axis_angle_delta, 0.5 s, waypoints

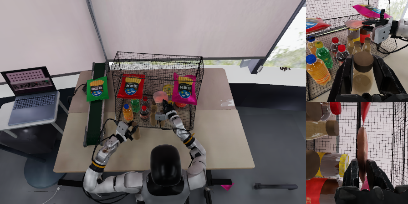R 447 -30 217, 94 32 -11, 10 3 99, 11. L 288 135 252, 74 -65 -18, -66 -75 0, 26. Camera -156 47 1129, 55 -1 -83, -4 -100 -1

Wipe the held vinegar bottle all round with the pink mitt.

right position: -2.9 0.2 2.2; rotation: -0.37 -0.47 -0.80 0.7; gripper: 0.0
left position: 0.0 0.0 0.0; rotation: 0.30 0.95 0.03 0.1; gripper: 0.0
